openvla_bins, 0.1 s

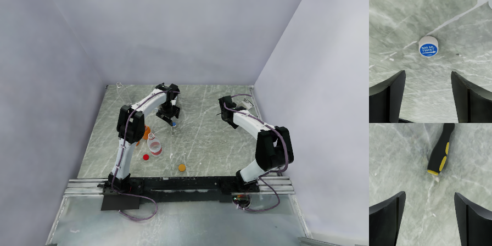R 297 -20 906, 58 -5 82, 59 72 -37, 63. L -70 -17 936, -2 48 87, 52 -74 42, 59. Camera 855, 2 -52 -85

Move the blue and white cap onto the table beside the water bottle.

132 128 133 127 132 132 177 128 129 130 128 128 128 169
